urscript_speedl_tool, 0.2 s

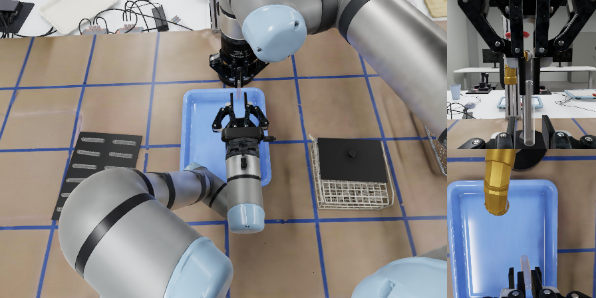R 19 562 428, 0 100 0, 100 0 3, 10. L 18 607 411, -3 1 100, 100 0 3, 31. Camera 806, -3 91 41, 100 3 0

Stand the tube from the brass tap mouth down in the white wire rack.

speedl(in_tool([-0.002, 0.033, 0.004, 0.00, 0.00, 0.00]), a=5) # right
rq_move(255) # right
speedl(in_tool([-0.005, -0.160, -0.110, 0.04, -0.45, -0.41]), a=5) # left
rq_move(167) # left
